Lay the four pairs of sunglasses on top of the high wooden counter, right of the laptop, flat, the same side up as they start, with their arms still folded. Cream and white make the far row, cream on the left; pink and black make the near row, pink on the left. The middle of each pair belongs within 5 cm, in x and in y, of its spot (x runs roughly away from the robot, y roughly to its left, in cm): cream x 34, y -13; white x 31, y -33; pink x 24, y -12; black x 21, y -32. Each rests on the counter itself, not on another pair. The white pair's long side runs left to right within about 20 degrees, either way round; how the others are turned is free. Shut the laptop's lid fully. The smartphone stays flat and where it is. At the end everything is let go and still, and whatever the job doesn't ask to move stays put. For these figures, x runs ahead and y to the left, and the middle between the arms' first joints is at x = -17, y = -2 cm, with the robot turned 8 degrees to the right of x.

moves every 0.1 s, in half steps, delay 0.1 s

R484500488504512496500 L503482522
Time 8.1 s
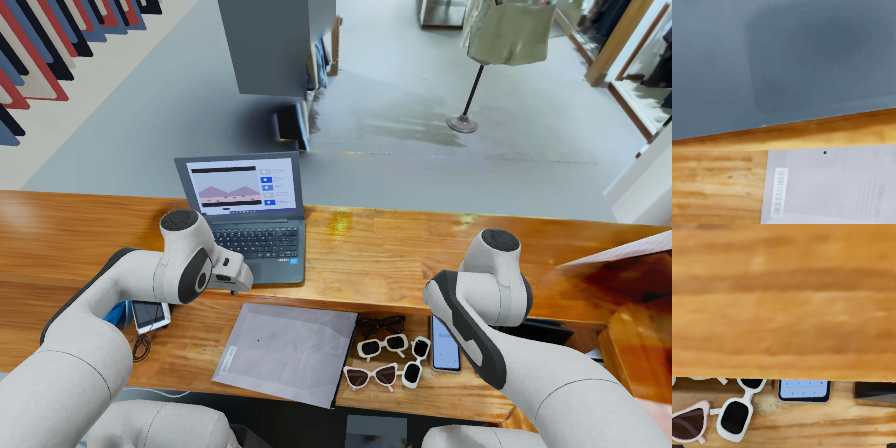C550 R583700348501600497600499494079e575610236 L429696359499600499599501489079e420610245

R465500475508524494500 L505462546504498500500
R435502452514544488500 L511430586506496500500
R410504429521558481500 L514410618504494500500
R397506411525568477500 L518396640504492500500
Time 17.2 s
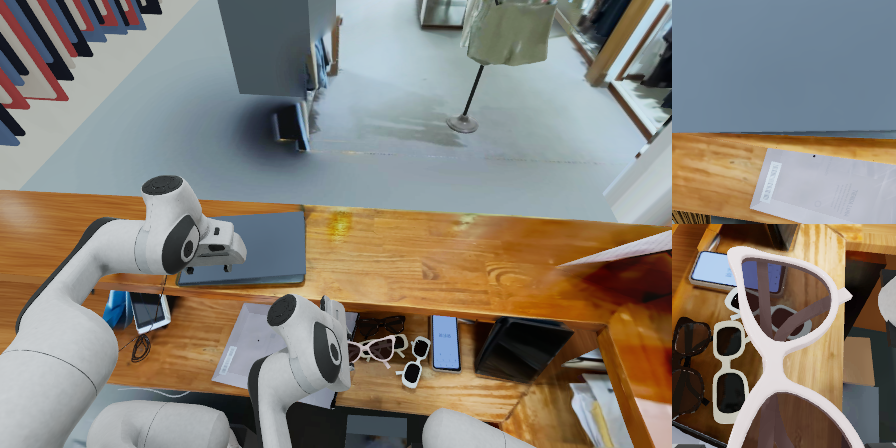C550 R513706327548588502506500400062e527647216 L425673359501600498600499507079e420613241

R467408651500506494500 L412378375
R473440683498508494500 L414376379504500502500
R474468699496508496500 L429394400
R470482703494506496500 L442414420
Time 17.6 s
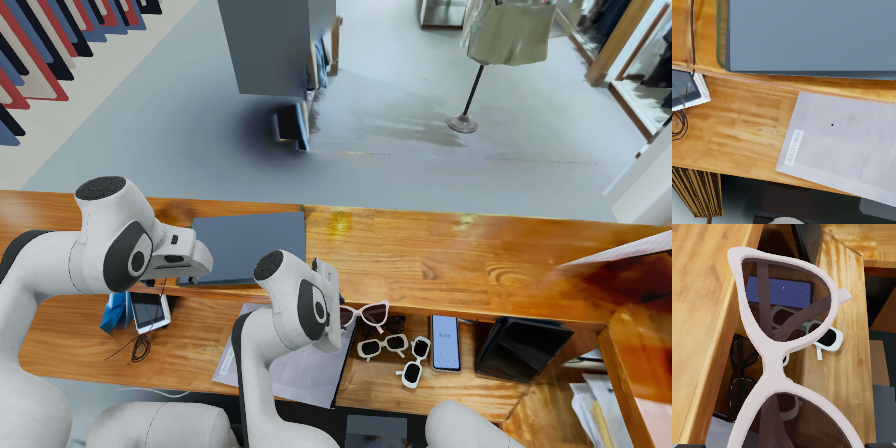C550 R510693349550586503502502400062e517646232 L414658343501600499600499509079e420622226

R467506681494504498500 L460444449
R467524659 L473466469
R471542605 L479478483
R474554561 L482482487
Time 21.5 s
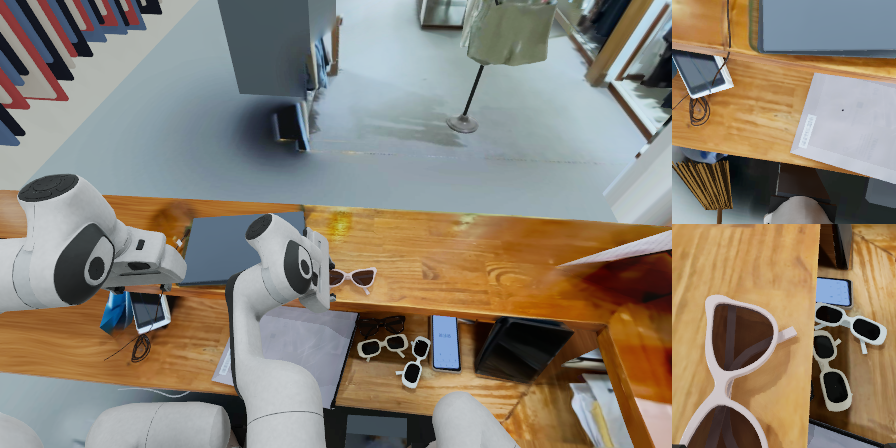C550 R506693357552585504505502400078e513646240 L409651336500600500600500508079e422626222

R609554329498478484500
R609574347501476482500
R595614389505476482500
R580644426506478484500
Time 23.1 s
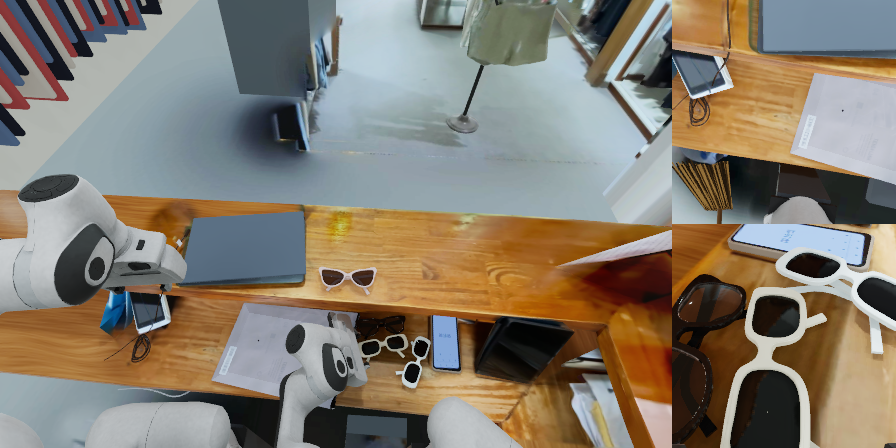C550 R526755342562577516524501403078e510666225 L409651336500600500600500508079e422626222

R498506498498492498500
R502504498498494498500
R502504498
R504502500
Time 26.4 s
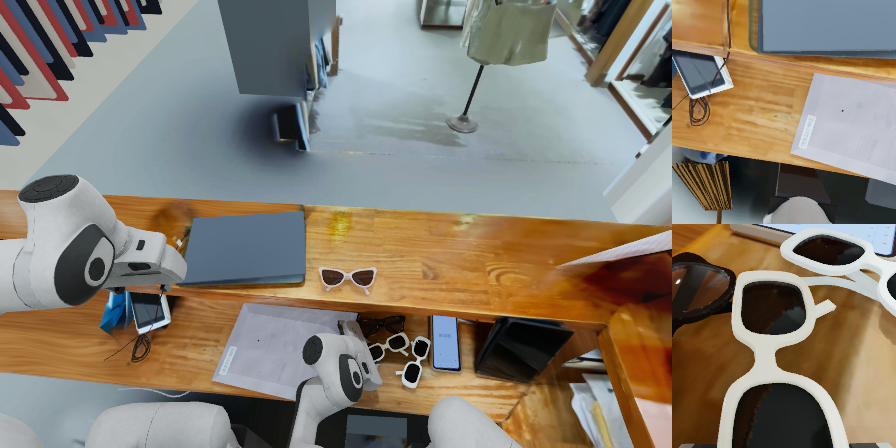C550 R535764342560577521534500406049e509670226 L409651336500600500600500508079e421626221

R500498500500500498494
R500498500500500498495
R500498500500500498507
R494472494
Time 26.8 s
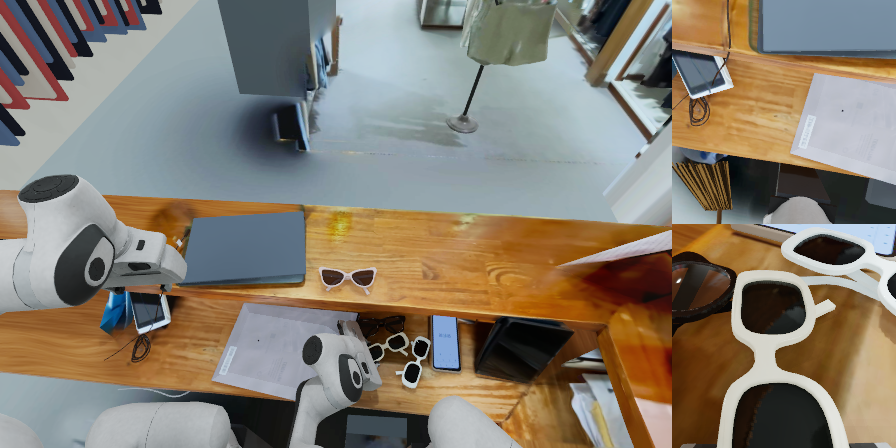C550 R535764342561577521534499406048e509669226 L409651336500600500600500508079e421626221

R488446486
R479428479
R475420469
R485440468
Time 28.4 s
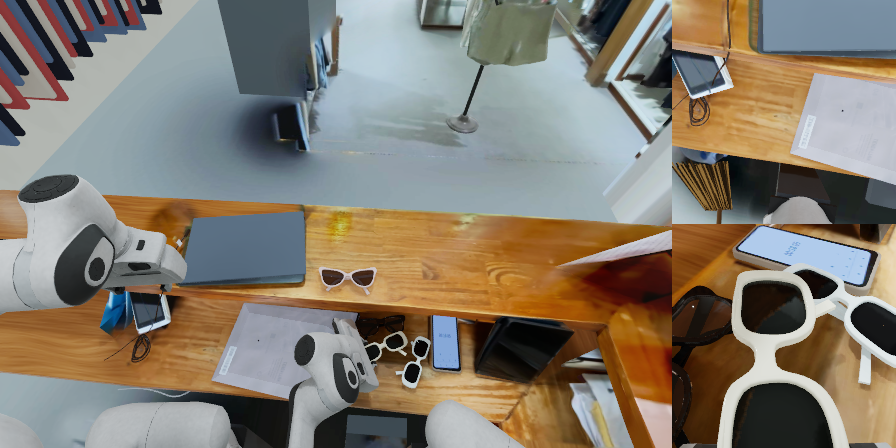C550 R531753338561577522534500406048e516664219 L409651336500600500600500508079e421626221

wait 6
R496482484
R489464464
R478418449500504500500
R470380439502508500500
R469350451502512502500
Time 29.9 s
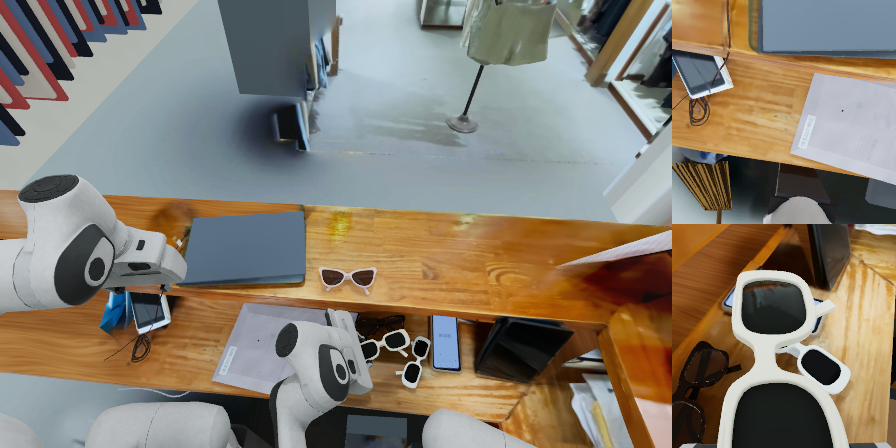C550 R525718330563576515524500403048e527656211 L409651336500600500600500508079e421626221

R457348547500522500500
R451380592500524500500
R448410630498524500500
R447450660496524500500
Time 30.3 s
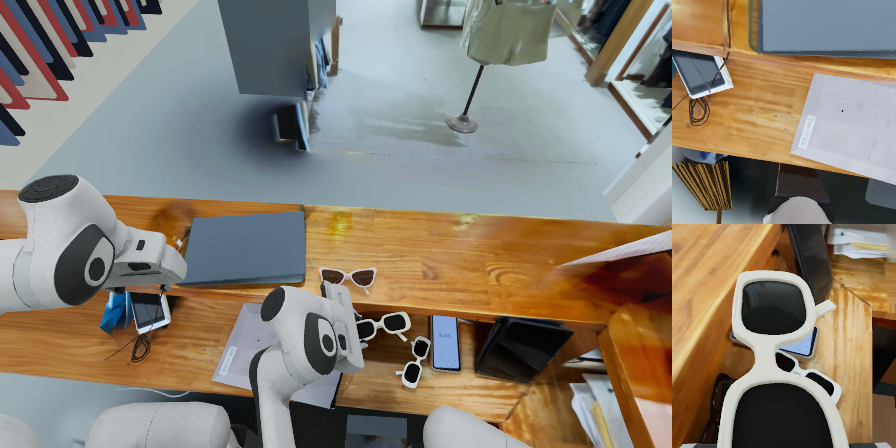C550 R520696339564576510513502401048e521652220 L409651336500600500600500508079e421626221

R447476674494522500500
R443492678492520502500
R439498676492520502500
R433496674494518504500
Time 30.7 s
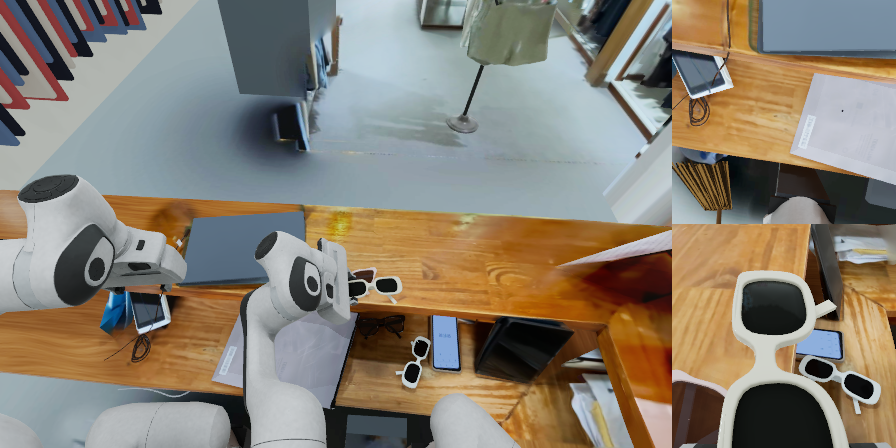C550 R517693362566575503503502400048e508651243 L409651336500600500600500508079e421626221

R431494672494518504500
R429490672496518504500
R429488674496518506500
R436514646496514506500
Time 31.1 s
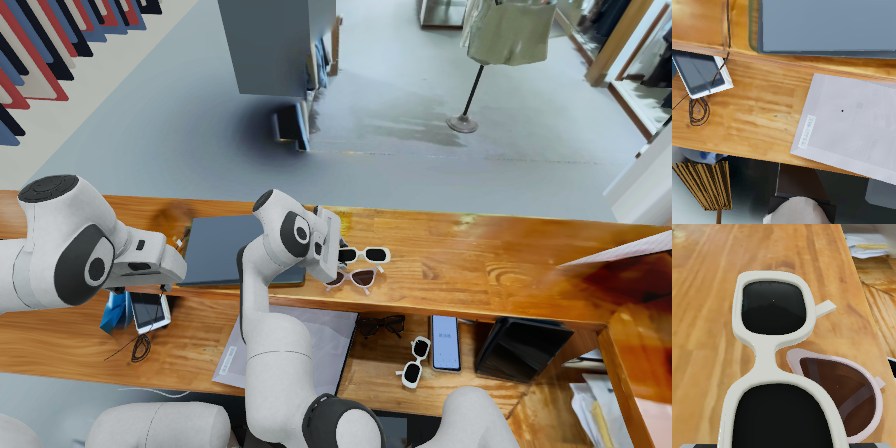C550 R511692390567574495491501400048e503652275 L409651336500600500600500508079e421626221

R446540618498510506500e519552658
R454556569498504506500e507554596
R459562535
R462558513
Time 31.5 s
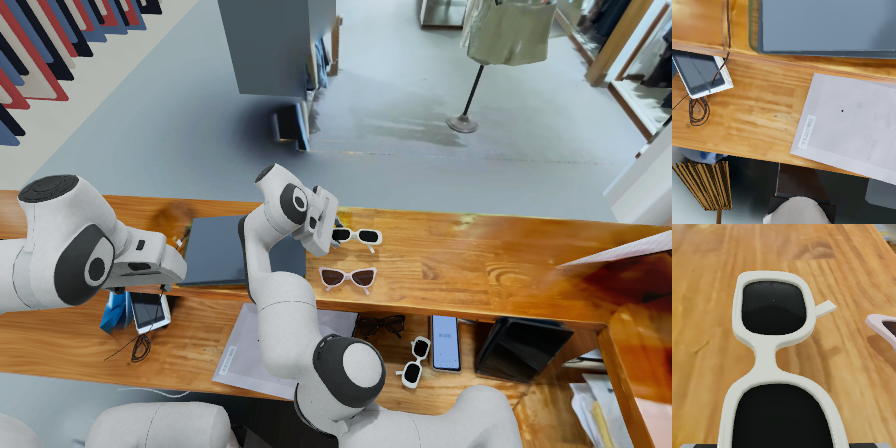C550 R508697404564576490485500401048e505657294 L409651336500600500600500508079e421626221

R466552503
R474542503
R478536505500498506500e490532502
R482524505500498508500e492526502
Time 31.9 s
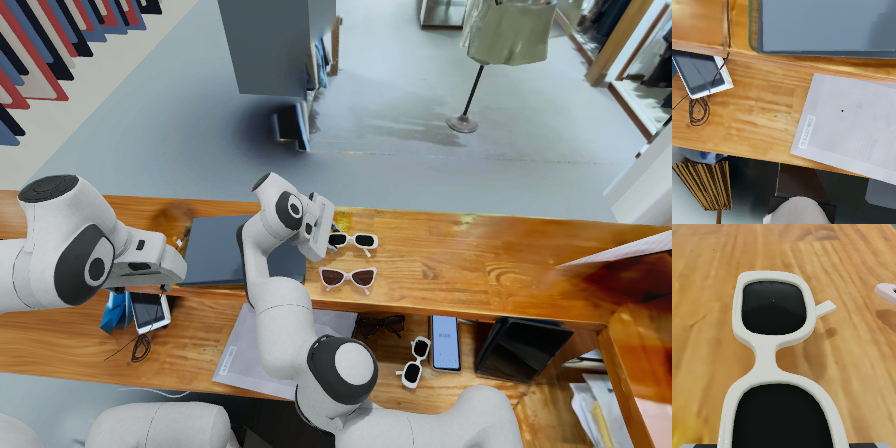C550 R506703404566574490485500401048e504661295 L409651336500600500600500508079e421626221

R484516506500498508500
R486510504500498506530
R486506504500496504530
R486506504500496506521
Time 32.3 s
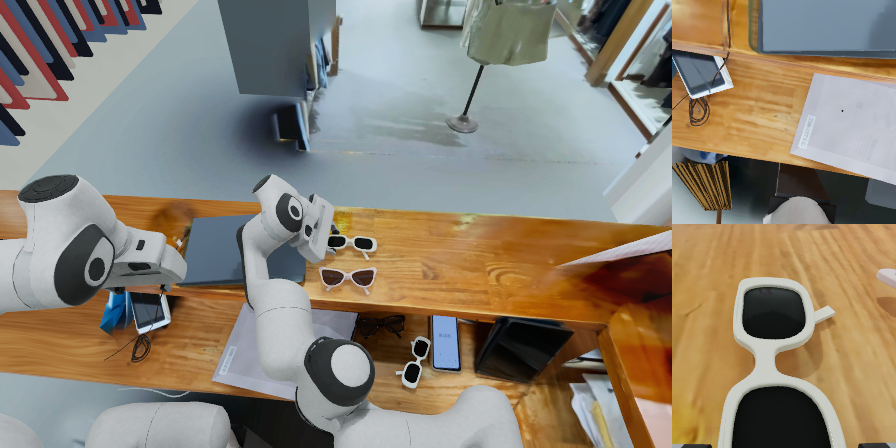C550 R506704404566575490484500401077e503663295 L409651336500600500600500508079e421626221

R486506504500496506500
R488506504498496504500
R492504502
R496502502
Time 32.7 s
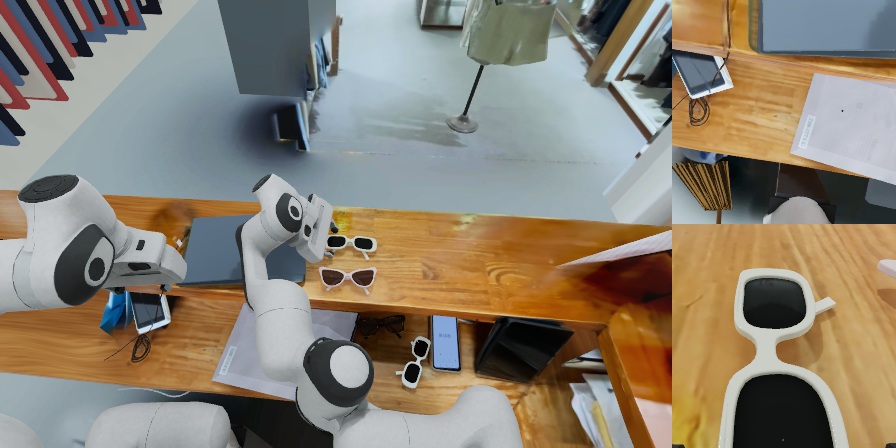C550 R504705404564576491485500401079e503664295 L409651336500600500600500508079e421626221

hold
hold
hold
hold
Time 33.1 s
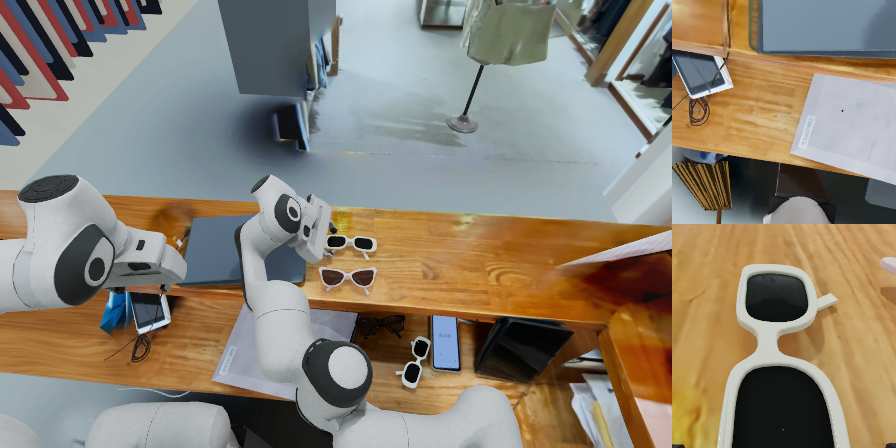C550 R504705404564576491486500401079e503664295 L409651336500600500600500508079e421626221

hold
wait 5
R486474500
R474446501
R477430463500496504500
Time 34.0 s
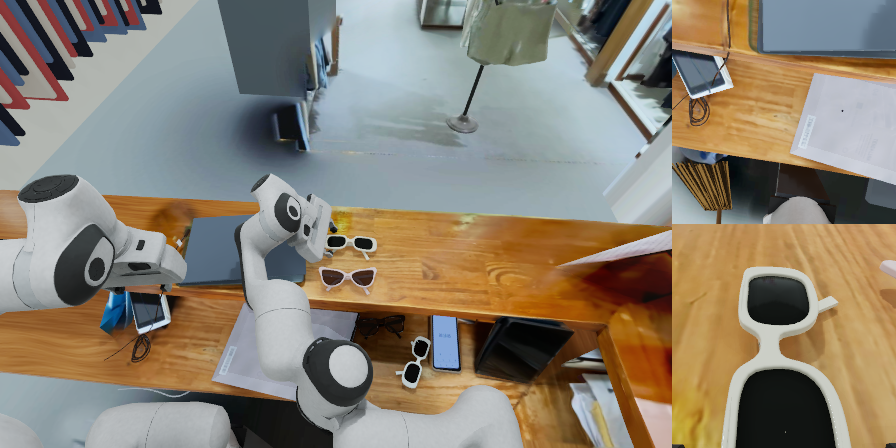C550 R503703404564576490486499401079e503663295 L409651336500600500600500508079e421626221

R484420426502492506500
R508444374500486510500e475458339
R531470329498482512500e475460283
R552500302498480514500
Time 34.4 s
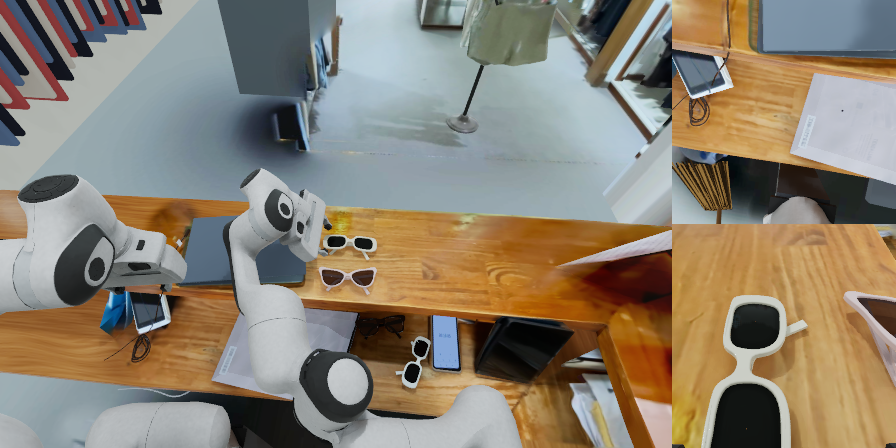C550 R500692393563577494491499400079e502660283 L409651336500600500600500508079e421626221

R568520296500480514500
R578532298502480516500
R586534303502478516500
R588536309502478516500
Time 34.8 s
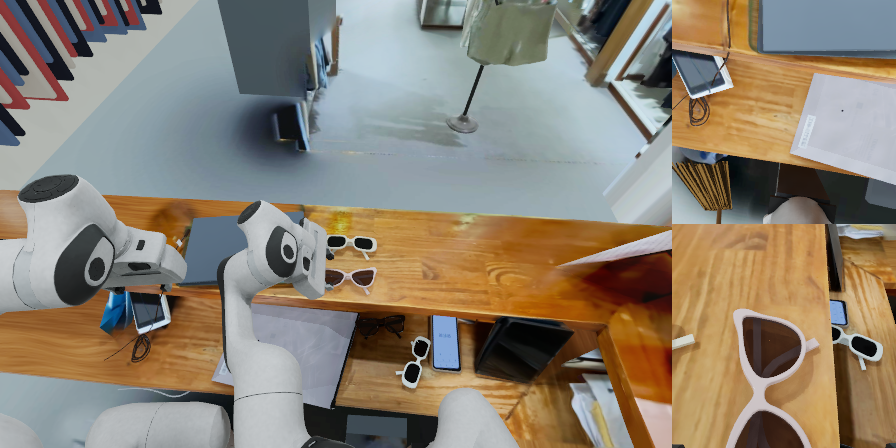C550 R504692368559581498500498400079e502658254 L409651336500600500600500508079e421626221

R590538311502478514500
R587566327506478504500
R583594343512476496500
R575638390517478479500
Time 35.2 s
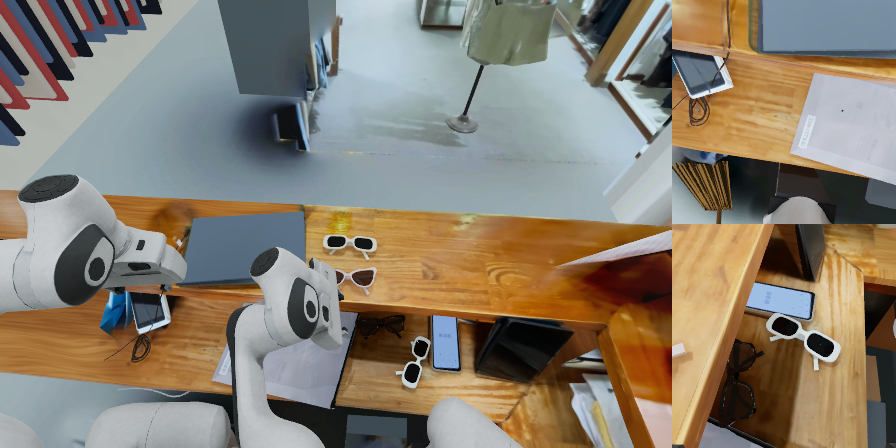C550 R511696340553585502510496401079e514658225 L409651336500600500600500508079e421626221

R570666430523480467500
R565686474527486455500e536600433
R560690502529490451500e509594468
R553688518529492451500
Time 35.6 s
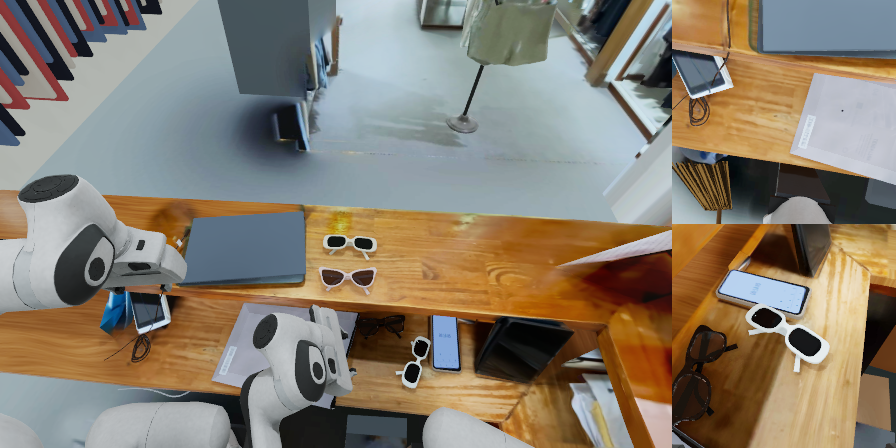C550 R515720326562577513521499402079e524669208 L409651336500600500600500508079e421626221

R543684525527492453500
R538656567523492459500
R531632607521494465500e420586578
R529584653517496477500e399562617
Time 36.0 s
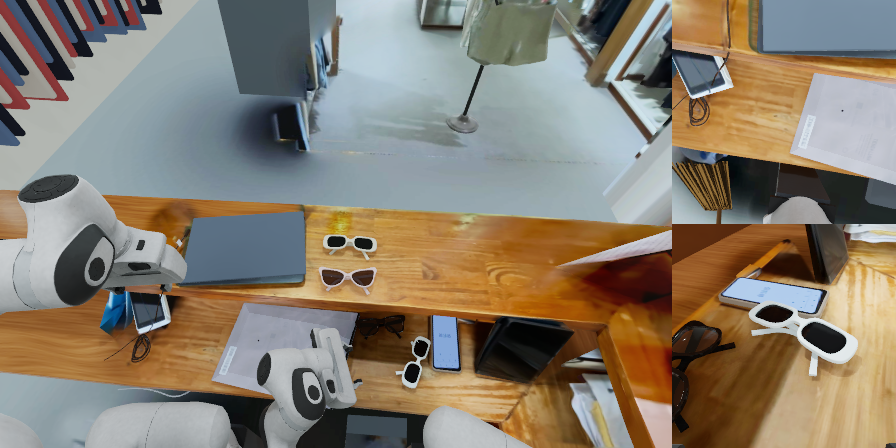C550 R521749331578558524527504404079e519682212 L409651336500600500600500508079e421626221

R527550679512500488500
R521520657508502492500
R514506626504500494500e431490614
R506502570502496494500e464482567
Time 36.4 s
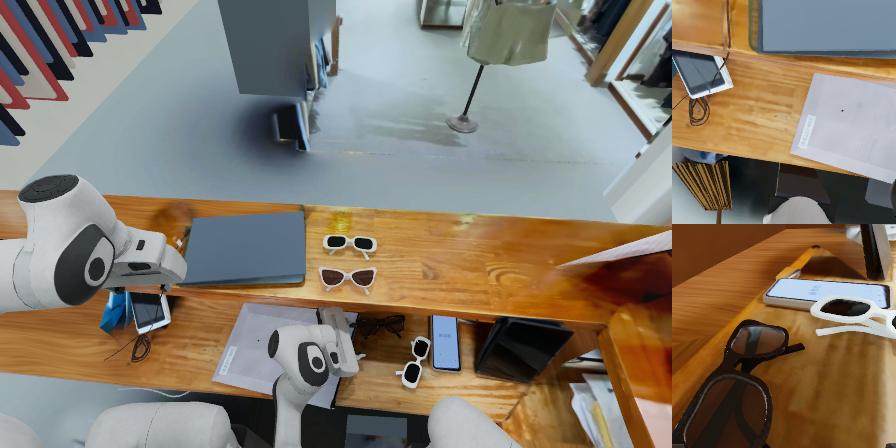C550 R524755353580555525525507403079e507689227 L409651336500600500600500508079e421626221

R497500528502492494500
R492500496500492496500
R494500484500492496500
R498498484500494496500
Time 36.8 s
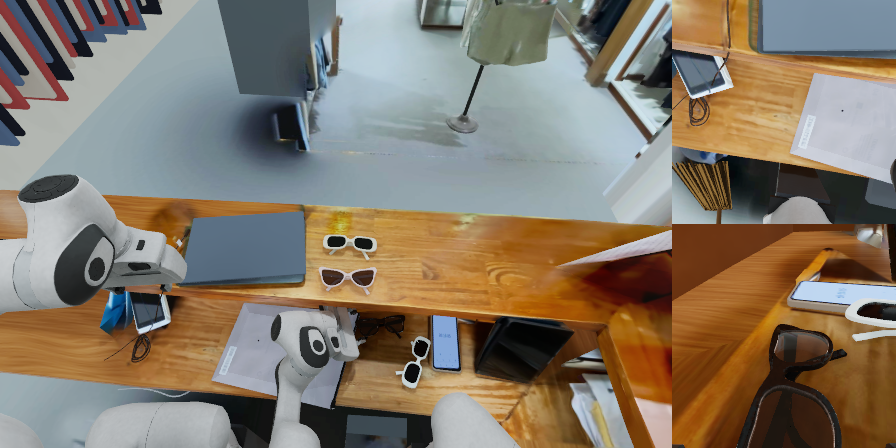C550 R524755361581554525525507403079e503689236 L409651336500600500600500508079e421626221

R504498486502494496500
R506500488
R510502490
R510500494
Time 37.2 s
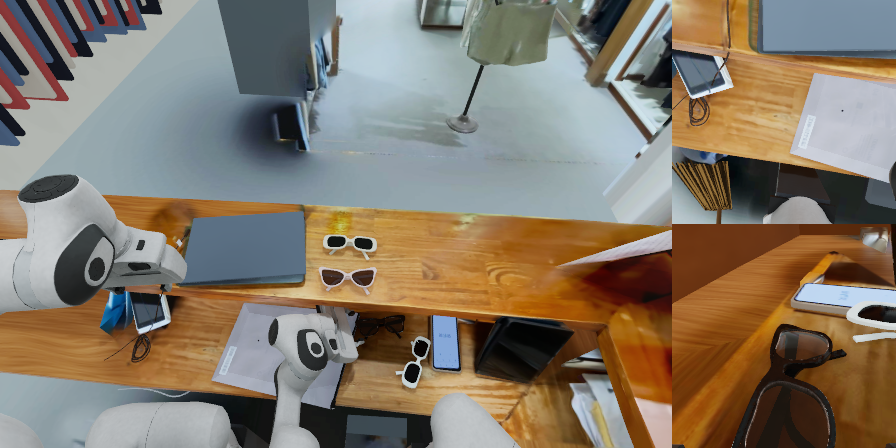C550 R523755360581552527528506404079e503688234 L409651336500600500600500508079e421626221

R508500496
hold
hold
hold
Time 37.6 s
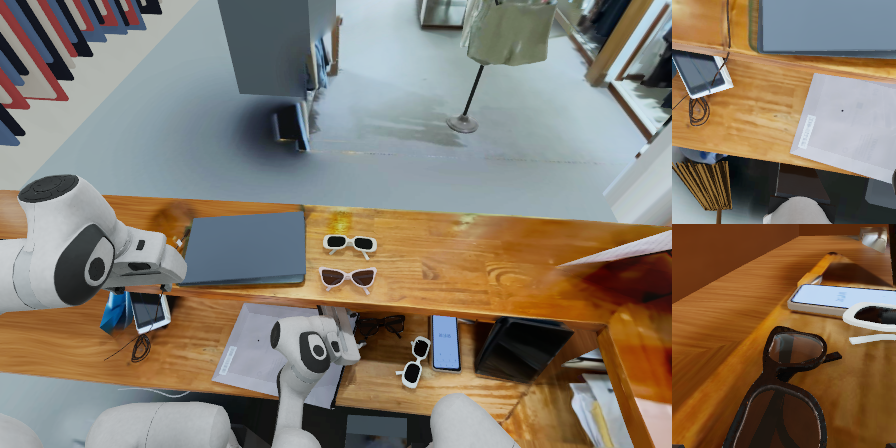C550 R525755359581552527528507404079e503687234 L409651336500600500600500508079e421626221

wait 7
R505514518
R509528534
R523536535e481502545
R533540533e481500547
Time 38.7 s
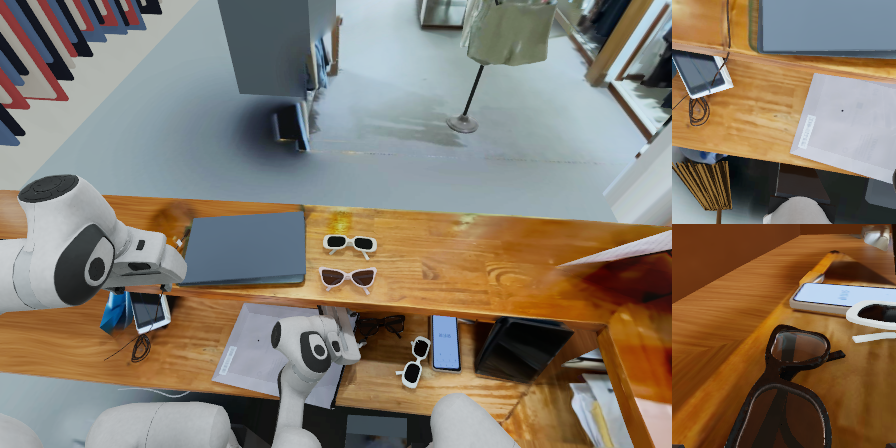C550 R525756360580552528529507404079e503687235 L409651336500600500600500508079e421626221

R539536525
R536532515
R530524507
R528520503
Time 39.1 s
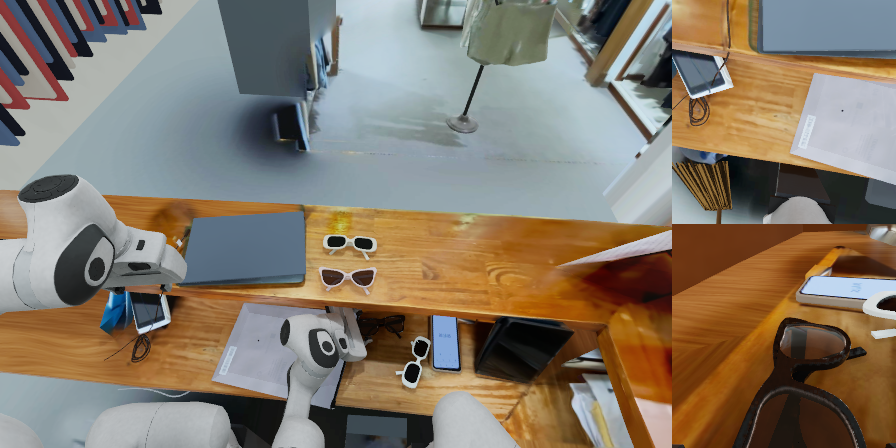C550 R531762364581551528528507404079e501688240 L409651336500600500600500508079e421626221

R522512501e494486514
R514508502e494486512
R510504502498502504495
R506502500498502504495
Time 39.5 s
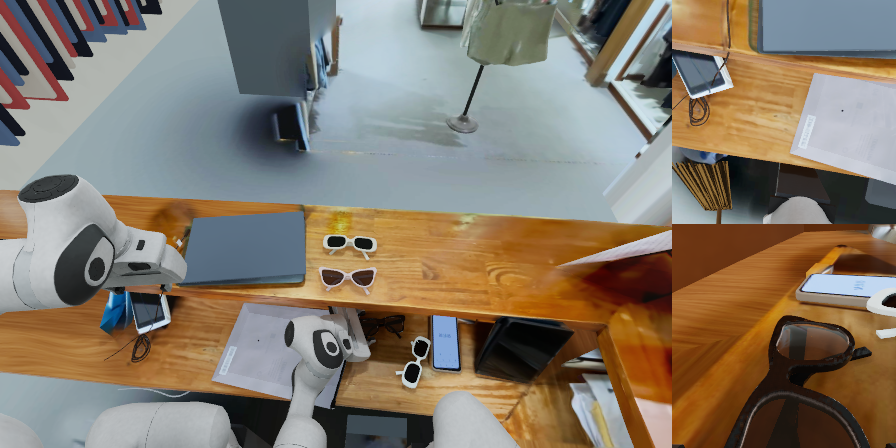C550 R533763364581551529529507405076e501688240 L409651336500600500600500508079e421626221

R506502500498502502494
R506502500498502502494
R506502500498502502495
R504502500498502502494
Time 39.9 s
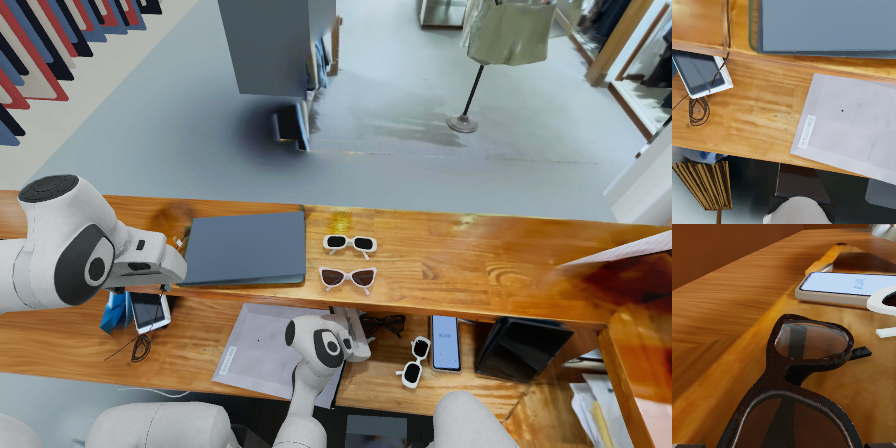C550 R533763364581552528528507404062e500687241 L409651336500600500600500508079e421626221

R502500500498502500495
R500500498500500500495
R494484490500500500507
R487470480
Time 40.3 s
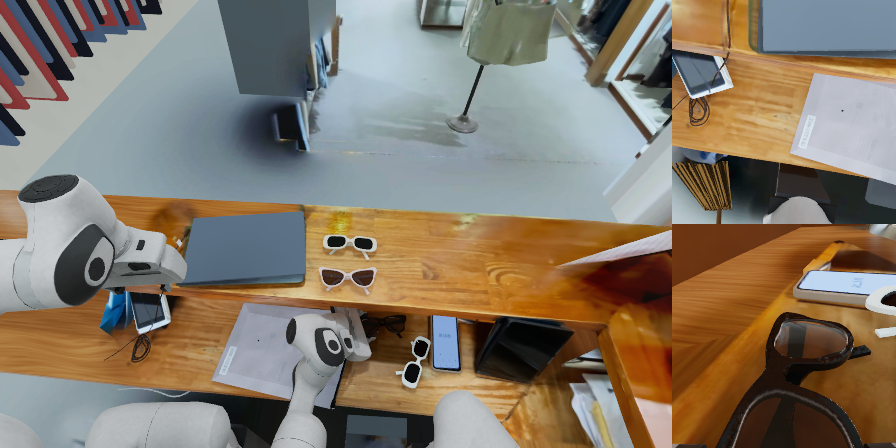C550 R534763364581553527528507404061e500686242 L409651336500600500600500508079e421626221

R471452465
R457436451
R454436447
R458444449
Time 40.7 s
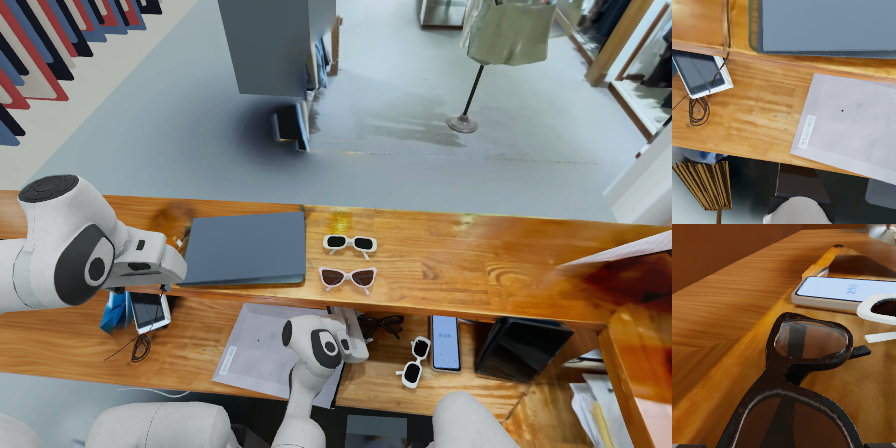C550 R530759361580553528529507404061e501683239 L409651336500600500600500508079e421626221

R475462463
R491474478
R502482488
R504486494
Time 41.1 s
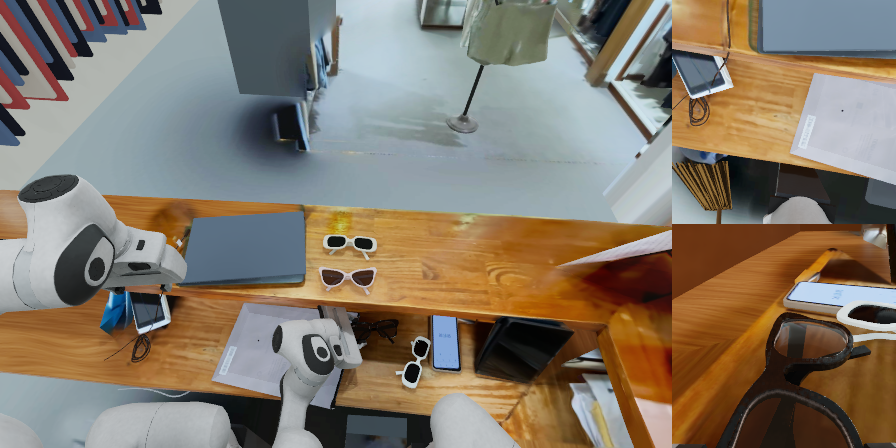C550 R526755356579554528529507405061e504679234 L409651336500600500600500508079e421626221

R502486494
R498486494
R498488496
R496490498
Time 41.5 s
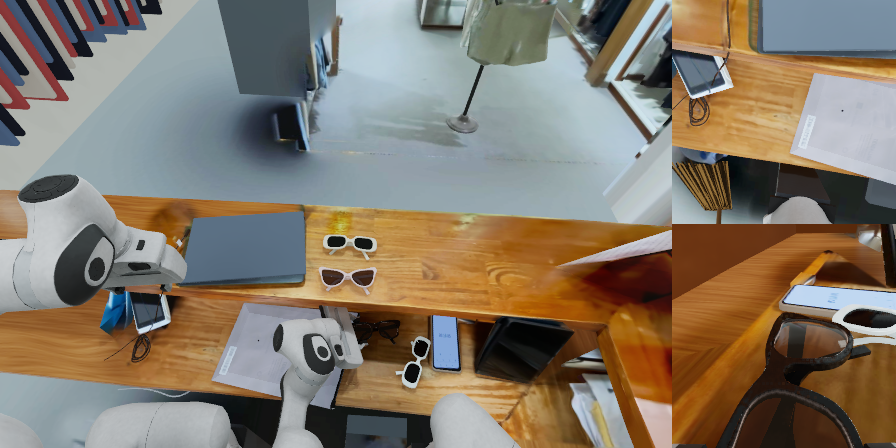C550 R526754356580553527528507404061e504679233 L409651336500600500600500508079e421626221

R496496500
hold
hold
R500500504
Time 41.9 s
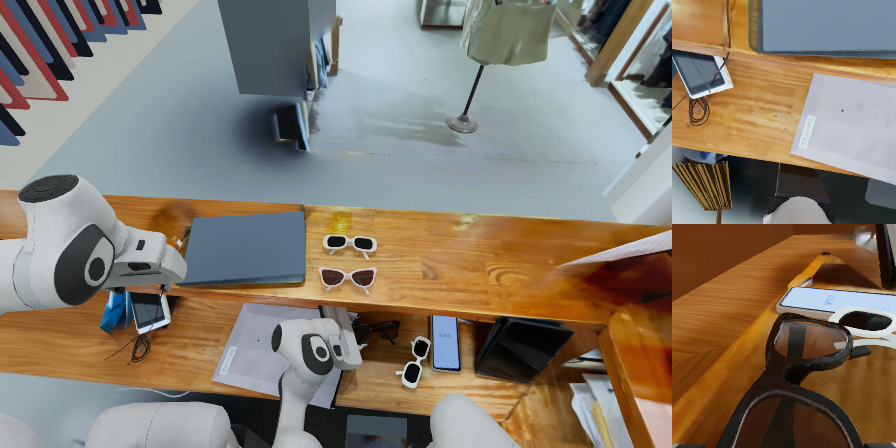C550 R526753355580553527527507404061e504679233 L409651336500600500600500508079e421626221

R500500504
R500500504
hold
hold
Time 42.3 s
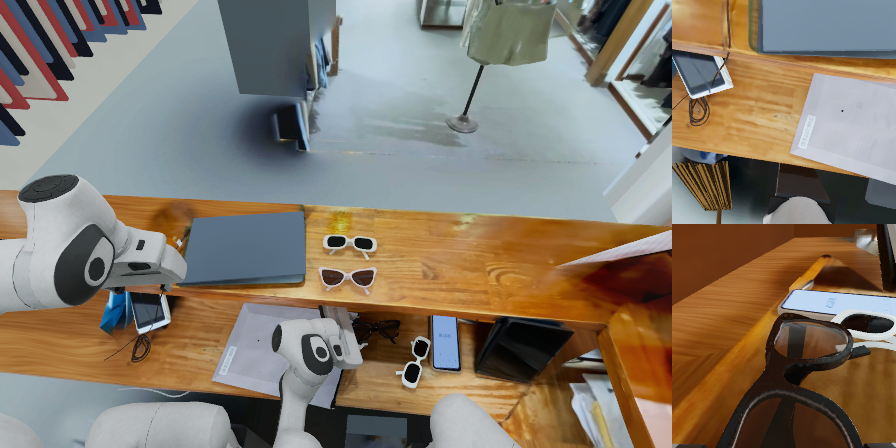C550 R526753356581552527528507404061e504679232 L409651336500600500600500508079e421626221

hold
hold
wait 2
R501496470
R502488442
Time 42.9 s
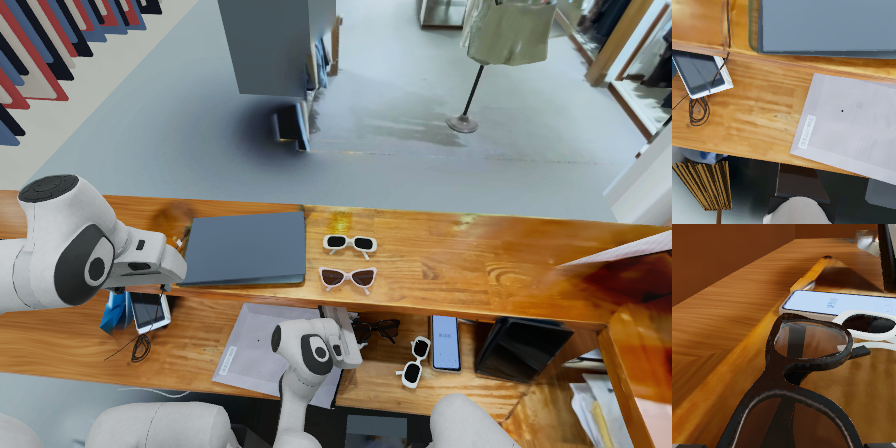C550 R526753356581552527527507404061e505680230 L409651336500600500600500508079e421626221

R505472392
R508458352e598470363
R521422343e622458350
R532392353502500506500
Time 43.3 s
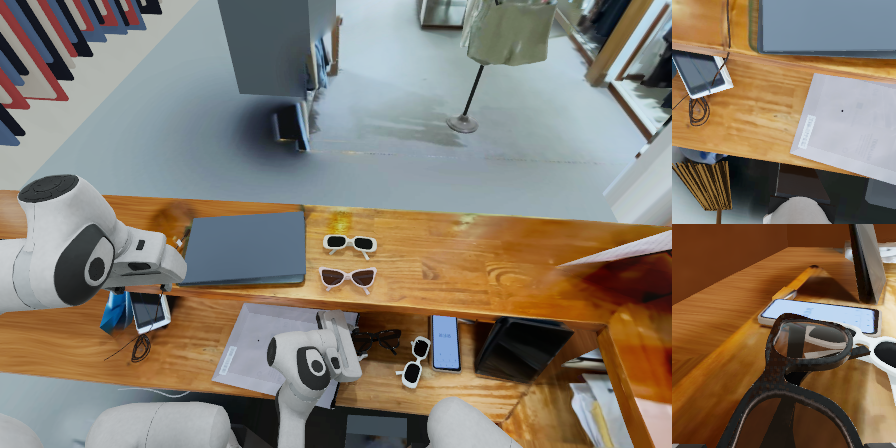C550 R525747340582550527528505404061e514678219 L409651336500600500600500508079e421626221

R549360400502502508500
R562342444498504508500
R571332478494506506500e567446458
R574334494492508504500e545448479
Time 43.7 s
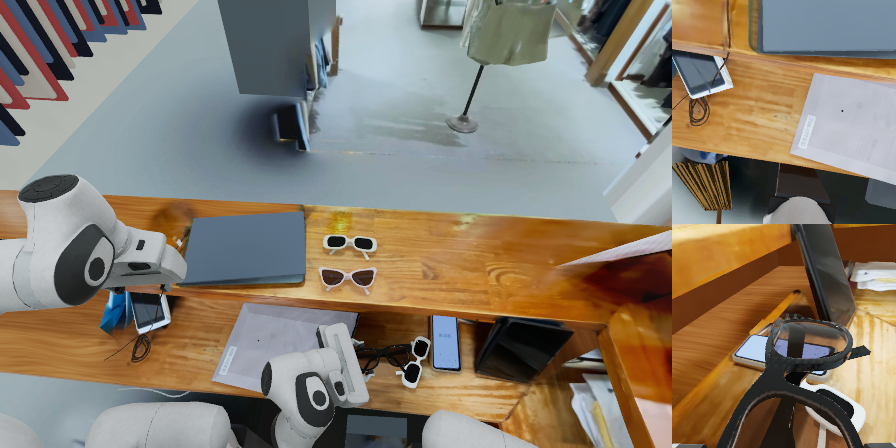C550 R528727328581550530529510405061e529675203 L409651336500600500600500508079e421626221

R578340512492506502500
R579344526494504500500
R588372565496504500500
R595398599496504498500e432456566
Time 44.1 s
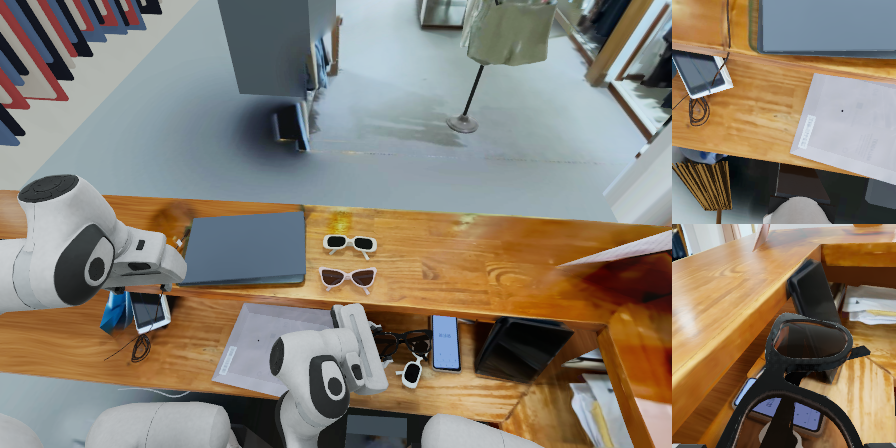C550 R537701329581553527526509404061e532669202 L409651336500600500600500508079e421626221

R600442639496506498500e393450607
R603476667496506496500
R599500681494506498500
R592512685494506498500
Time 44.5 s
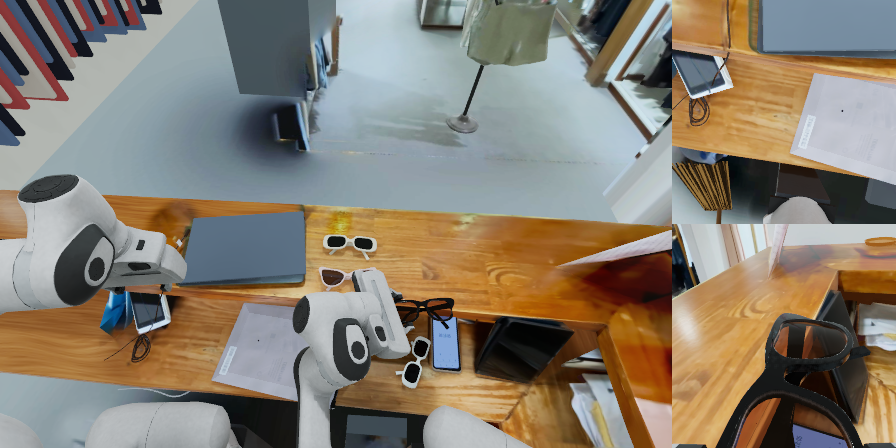C550 R550688346582552526525510404061e521665213 L409651336500600500600500508079e421626221

R573538664492504500500
R556560642492502502500
R533576593492500504500
R512584552494498504500
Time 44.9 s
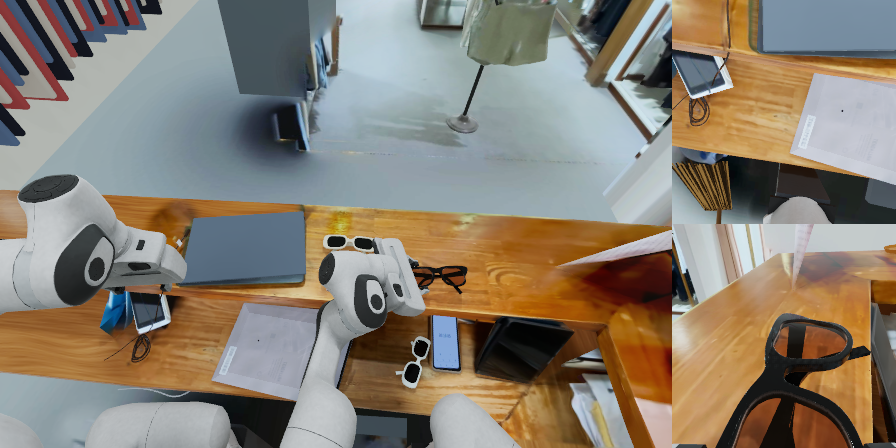C550 R563692371584550522521507402061e506660238 L409651336500600500600500508079e421626221

R499576522498496506500
R492566508500496508500
R494556504502498508500
R500550504502500508500
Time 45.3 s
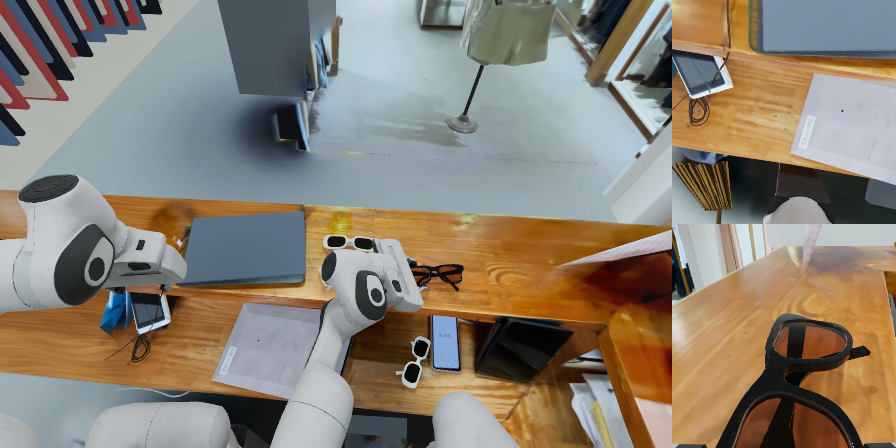C550 R562698373584550521522505403061e504659244 L409651336500600500600500508079e421626221

R504542504504500508500
R506536504504500510500
R508530506504500510518
R510526506502500510518
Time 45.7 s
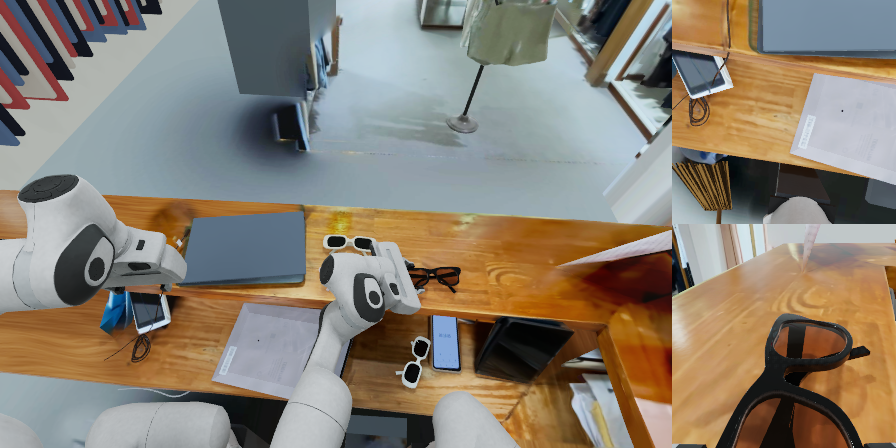C550 R561701373584549522522505403063e503660244 L409651336500600500600500508079e421626221

R510526504502500508513
R510526504502500508500
R510524504502500508500
R508518502502500506500
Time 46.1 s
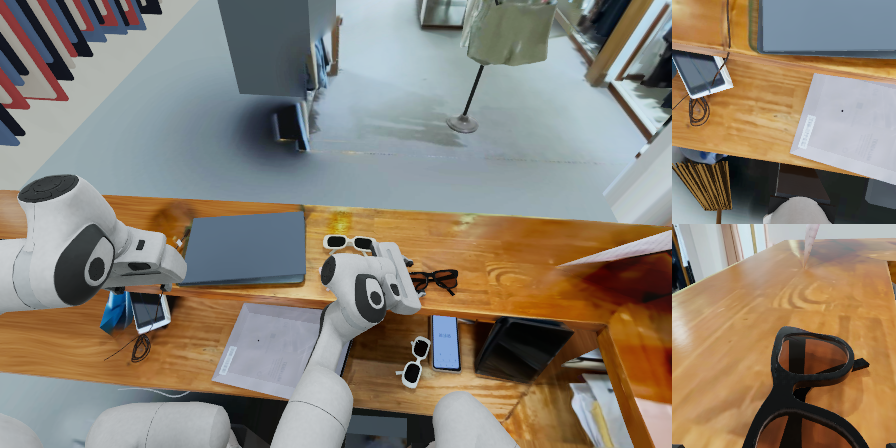C550 R562703374583551522522506403078e504659244 L409651336500600500600500508079e421626221

R504510502
R500504500
hold
hold
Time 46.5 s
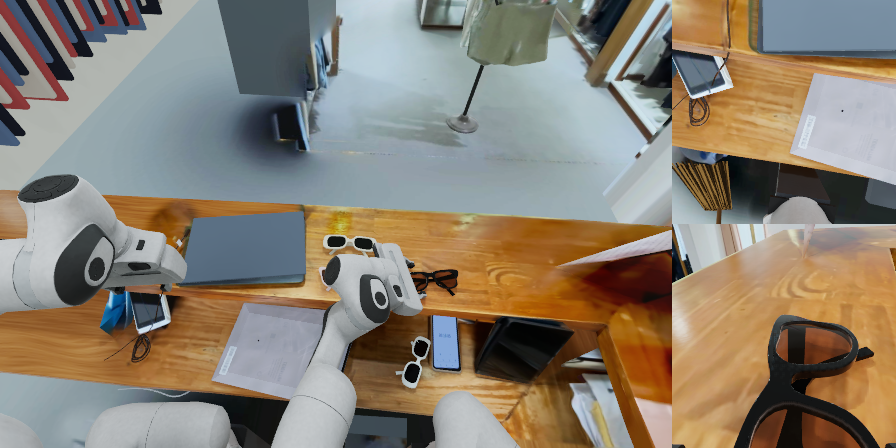C550 R563705374582553522522507403078e504657245 L409651336500600500600500508079e421626221

hold
hold
hold
hold
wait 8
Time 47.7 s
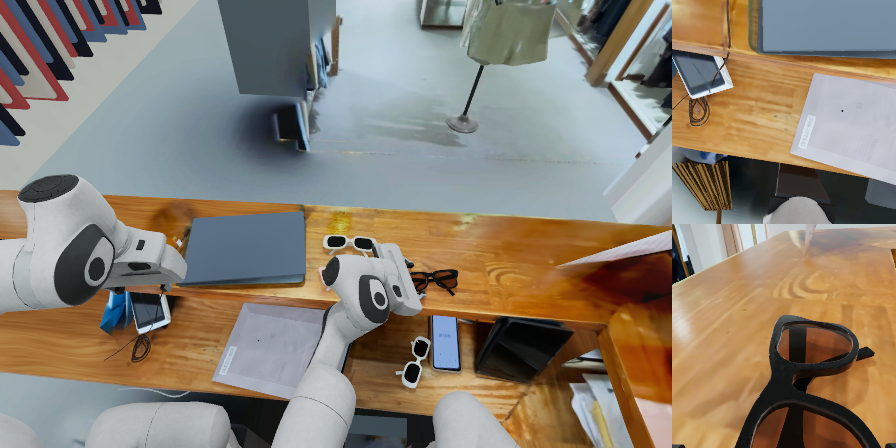C550 R563704374582552523523507403078e504657245 L409651336500600500600500508079e421626221

hold
hold
hold
R486478488 L528510499504502500500
R471456479 L556520498508506500500
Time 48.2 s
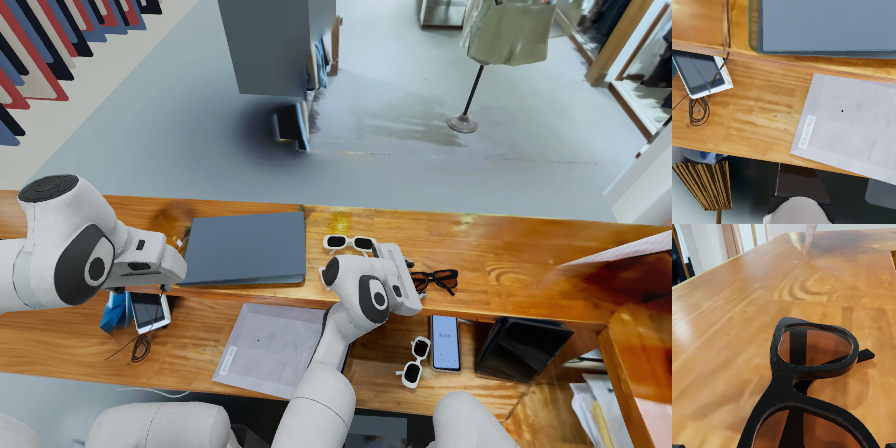C550 R562704374582552523523508403078e504657244 L409651336501600500600499507079e421626221

R471422475498502504500 L604540497514510500500
R475394473496504508500 L642558492520512499500
R536400493495512524500 L666572485524512499500
R594416511493518540500 L671580479528512499500
